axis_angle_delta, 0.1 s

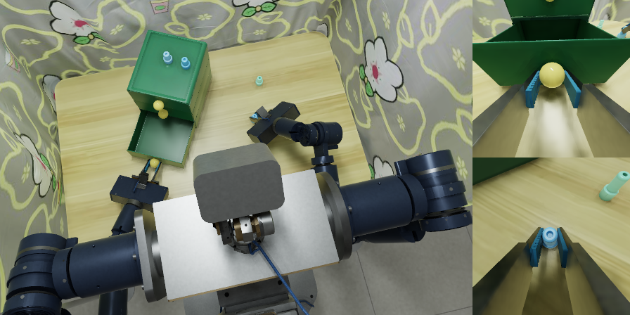R 401 -139 33, 55 32 -77, 50 -87 0, 18. L 306 226 40, 81 -40 -43, -45 -89 -2, 31. Camera -36 22 1227, 25 -5 -97, -21 -98 0

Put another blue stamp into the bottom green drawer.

right position: -1.3 -0.6 3.7; rotation: -0.09 -0.35 0.93 0.4; gripper: 0.0
left position: 0.0 0.0 0.0; gripper: 0.0
